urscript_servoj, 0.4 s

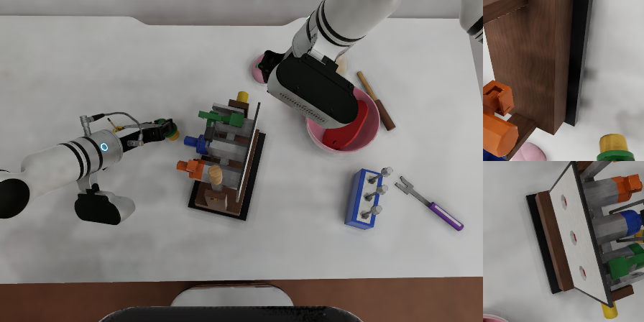R joints 75 85 -129 -61 88 77 253, 425 -67 232, 10 24 -97, 42 87 26, 2. L joints -14 -98 120 81 -62 -31 169, 413 133 92, 54 -49 -69, 18 86 -47, 17. Camera 149 3 782, 27 -3 -96, -1 -100 3
servoj([1.3081, 1.4802, -2.2525, -1.0562, 1.5290, 1.3377, 4.4130]) # right
rq_move(246) # right
servoj([-0.2493, -1.7051, 2.0866, 1.4073, -1.0734, -0.5324, 2.9444]) # left
rq_move(180) # left

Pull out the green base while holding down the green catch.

servoj([0.8531, 1.2613, -2.2077, -1.4225, 1.3356, 1.0562, 5.1175]) # right
rq_move(190) # right
servoj([-0.1324, -1.8820, 2.1662, 1.3614, -0.4753, -0.3209, 3.1011]) # left
rq_move(255) # left
